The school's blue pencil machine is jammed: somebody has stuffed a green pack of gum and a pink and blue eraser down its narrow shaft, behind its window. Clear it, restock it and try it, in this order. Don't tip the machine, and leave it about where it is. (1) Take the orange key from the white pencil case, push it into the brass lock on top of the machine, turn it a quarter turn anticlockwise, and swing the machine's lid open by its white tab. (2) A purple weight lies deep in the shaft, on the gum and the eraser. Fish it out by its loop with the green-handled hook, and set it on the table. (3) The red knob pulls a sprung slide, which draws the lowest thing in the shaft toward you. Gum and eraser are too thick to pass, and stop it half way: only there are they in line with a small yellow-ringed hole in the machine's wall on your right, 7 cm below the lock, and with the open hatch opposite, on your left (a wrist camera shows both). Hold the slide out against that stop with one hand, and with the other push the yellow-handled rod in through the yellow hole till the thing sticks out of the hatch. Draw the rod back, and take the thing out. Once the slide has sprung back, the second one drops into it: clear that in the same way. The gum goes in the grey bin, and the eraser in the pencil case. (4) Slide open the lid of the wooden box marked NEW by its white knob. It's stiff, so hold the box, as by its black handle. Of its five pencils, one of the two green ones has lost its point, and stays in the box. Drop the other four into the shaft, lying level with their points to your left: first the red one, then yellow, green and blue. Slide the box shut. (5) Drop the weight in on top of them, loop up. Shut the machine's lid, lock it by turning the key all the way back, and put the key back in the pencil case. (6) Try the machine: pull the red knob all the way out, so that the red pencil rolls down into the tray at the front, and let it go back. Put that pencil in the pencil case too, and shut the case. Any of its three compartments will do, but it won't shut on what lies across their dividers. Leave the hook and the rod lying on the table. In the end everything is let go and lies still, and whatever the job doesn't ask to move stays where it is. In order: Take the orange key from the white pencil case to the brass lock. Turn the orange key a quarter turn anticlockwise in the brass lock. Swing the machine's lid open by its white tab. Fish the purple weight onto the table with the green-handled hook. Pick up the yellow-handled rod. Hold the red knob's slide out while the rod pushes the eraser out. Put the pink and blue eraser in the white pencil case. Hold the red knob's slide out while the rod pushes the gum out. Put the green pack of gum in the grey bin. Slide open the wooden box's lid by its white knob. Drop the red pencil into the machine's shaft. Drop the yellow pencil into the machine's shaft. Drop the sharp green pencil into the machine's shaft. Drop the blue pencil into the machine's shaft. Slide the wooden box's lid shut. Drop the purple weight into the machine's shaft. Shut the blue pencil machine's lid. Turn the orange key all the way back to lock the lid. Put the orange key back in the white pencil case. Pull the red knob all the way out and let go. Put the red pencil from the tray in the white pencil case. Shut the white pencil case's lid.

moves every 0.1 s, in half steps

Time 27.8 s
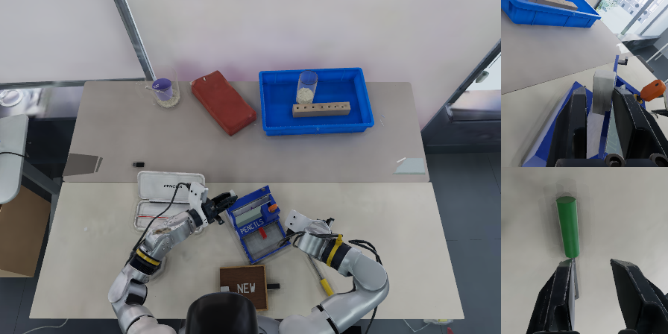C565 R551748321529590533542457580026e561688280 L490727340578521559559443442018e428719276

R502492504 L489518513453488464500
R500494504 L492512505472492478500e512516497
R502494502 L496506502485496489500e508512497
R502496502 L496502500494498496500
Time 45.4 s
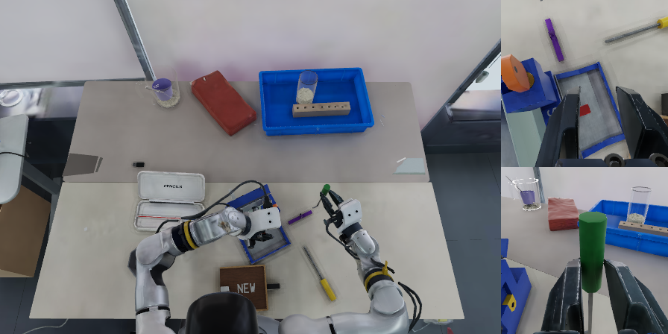C565 R549720339455514588589499546015e569688263 L516730314564577508512500401026e448696294

R512540479463480461490
R516554471450474444490
R517568467444472442490
R521566465444472440490
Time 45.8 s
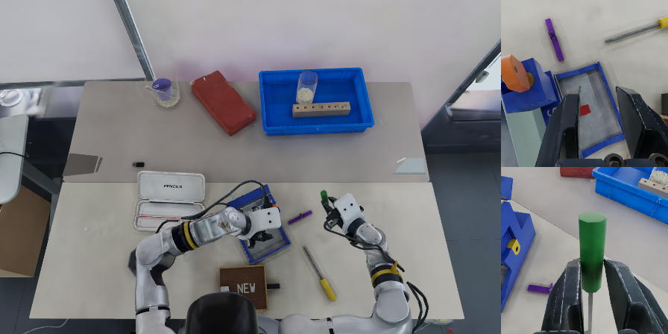C565 R550727335451549572579489561015e568684262 L516730314564577508512500401026e448696294

R525566466444474440490
R527562466444474440490
R527562466446474440490
R532558468447474438490
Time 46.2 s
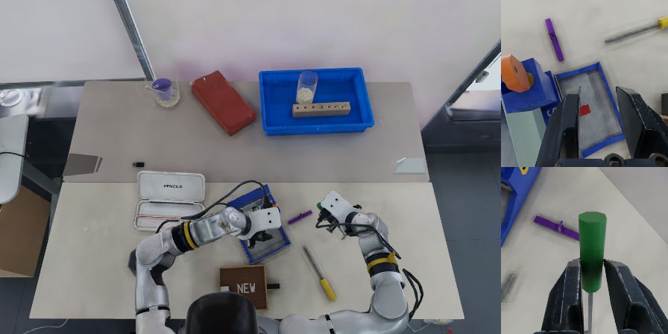C565 R552737329463583542562488578015e567684267 L516730314564577508512500401026e448696294

R536554469449474438490
R534552471449474438490
R543554465449476436490
R538560471456480443490
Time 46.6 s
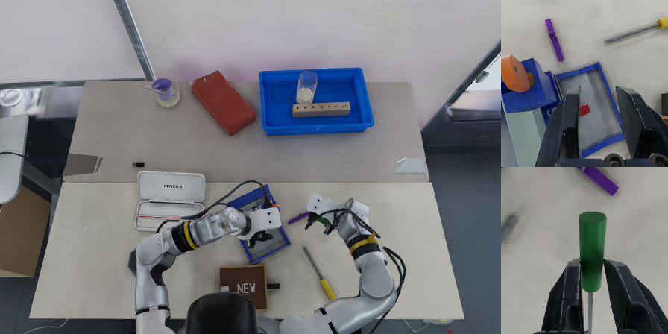C565 R555747324489599510543496590015e563687276 L516730314564577508512500401026e448696294

R534566476463482453490
R527562488480492470490
R522558496491498483490
R514546501501500492490
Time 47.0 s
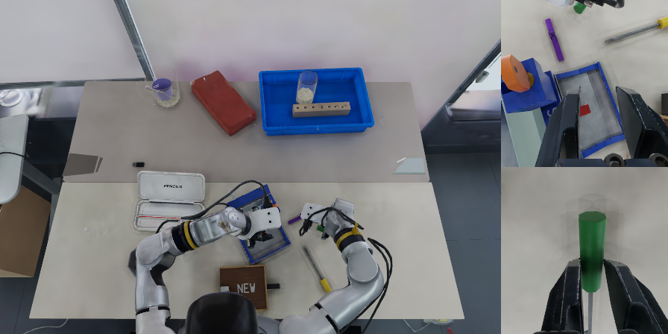C565 R558757321504600497538502592015e559691282 L516730314564577508512500401026e448696294

R508534505e496528504
R506518504
R501504510
R502504506
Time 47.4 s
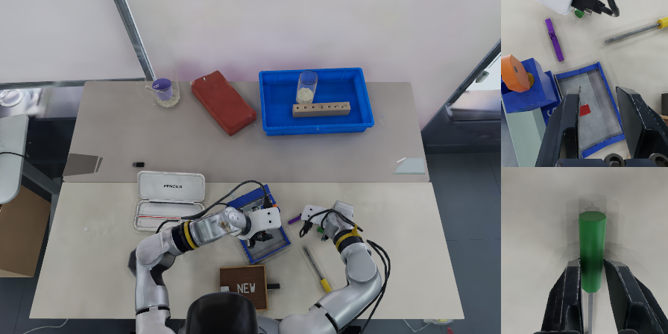C565 R559760321504600497539501592015e559694282 L516730314564577508512500401026e448696294

R502504504
R502504504
R502504504
R500502502
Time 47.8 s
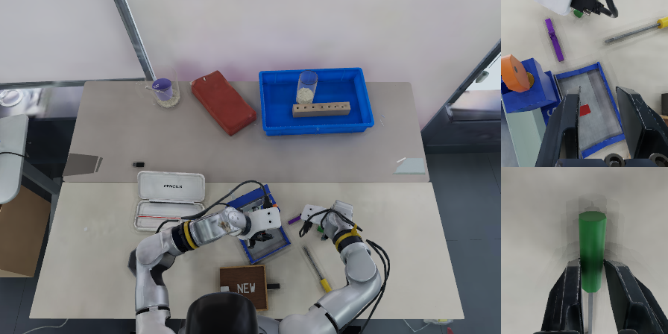C565 R559760322505600498538500592015e559694282 L516730314564577508512500401026e448696294

R500502502
hold
R500502500498498498514
R500502500500498498512
